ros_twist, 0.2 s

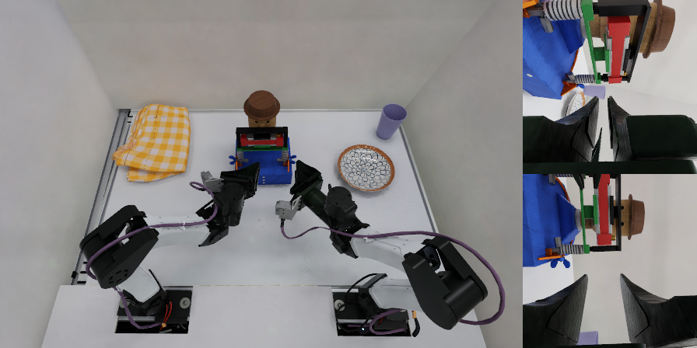R 337 -102 195, 76 65 -6, 8 0 100, 41. L 356 24 178, 98 -14 -15, 15 1 99, 14. Camera -139 -17 935, 53 2 -85, 1 -100 -2

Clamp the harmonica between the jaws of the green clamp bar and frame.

right_twist: {linear: {x: 0.000, y: 0.000, z: 0.000}, angular: {x: 0.00, y: 0.00, z: 0.00}}
right_gripper: {position: 0.041}
left_twist: {linear: {x: -0.003, y: 0.002, z: -0.003}, angular: {x: 0.00, y: 0.00, z: 0.00}}
left_gripper: {position: 0.015}
